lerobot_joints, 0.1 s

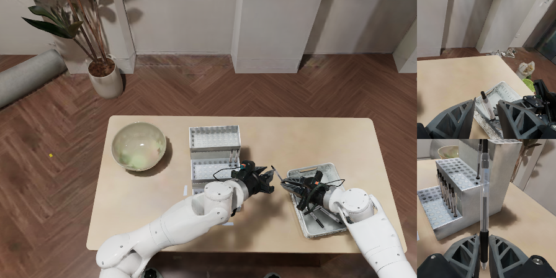R joints -9 -22 -8 -79 62 1 41, 544 -236 192, 49 69 -53, 85 -50 12, 9. L joints 33 -76 -32 -94 -96 31 44, 536 -159 289, 63 -63 -46, -50 -78 38, 23. Camera 68 8 1300, 50 2 -87, 6 -100 0
{"right_j1.pos": -9.2, "right_j2.pos": -21.8, "right_j3.pos": -8.0, "right_j4.pos": -79.1, "right_j5.pos": 61.6, "right_j6.pos": 0.8, "right_j7.pos": 41.3, "right_grip.pos": 10, "left_j1.pos": 33.3, "left_j2.pos": -75.9, "left_j3.pos": -31.6, "left_j4.pos": -94.3, "left_j5.pos": -95.8, "left_j6.pos": 30.9, "left_j7.pos": 43.5, "left_grip.pos": 27}

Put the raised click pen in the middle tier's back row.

{"right_j1.pos": -10.9, "right_j2.pos": -22.5, "right_j3.pos": -7.6, "right_j4.pos": -76.9, "right_j5.pos": 65.7, "right_j6.pos": -1.5, "right_j7.pos": 43.3, "right_grip.pos": 0, "left_j1.pos": 33.7, "left_j2.pos": -76.6, "left_j3.pos": -32.0, "left_j4.pos": -93.9, "left_j5.pos": -96.4, "left_j6.pos": 30.2, "left_j7.pos": 43.8, "left_grip.pos": 29}
